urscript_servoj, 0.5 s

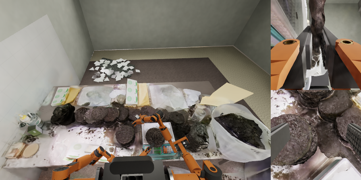R joints 144 -91 -117 -84 37 92 -11, 544 3 369, 42 49 -77, 76 -64 0, 71. L joints -117 -98 -131 -57 70 77 134, 345 -171 235, 66 -75 0, 0 0 100, 9. Camera -60 -20 1447, 69 0 -73, -3 -100 -3
servoj([2.5216, -1.5873, -2.0342, -1.4585, 0.6429, 1.6091, -0.1844]) # right
rq_move(5) # right
servoj([-2.0410, -1.7074, -2.2779, -0.9938, 1.2155, 1.3488, 2.3376]) # left
rq_move(222) # left

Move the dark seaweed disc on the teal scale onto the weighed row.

rq_move(0) # right
servoj([-2.2446, -1.4712, -2.1697, -1.2333, 0.9637, 1.6836, 2.2155]) # left
rq_move(228) # left
